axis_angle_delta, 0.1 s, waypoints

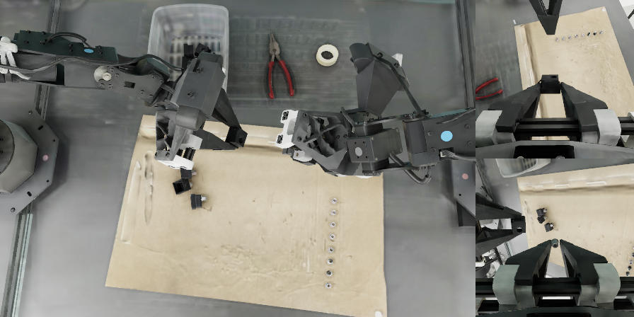R -11 -68 207, 17 55 -82, -13 -81 -57, 8. L 11 25 193, -19 -70 -69, -97 25 0, 25. Camera -168 -18 788, 24 5 -97, 4 -100 -4

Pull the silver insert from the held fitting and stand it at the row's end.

right position: -2.4 -9.4 -12.1; rotation: -0.96 0.22 0.17 34.5; gripper: 0.0
left position: 10.9 3.9 -3.7; rotation: 0.94 -0.09 0.33 22.8; gripper: 0.0
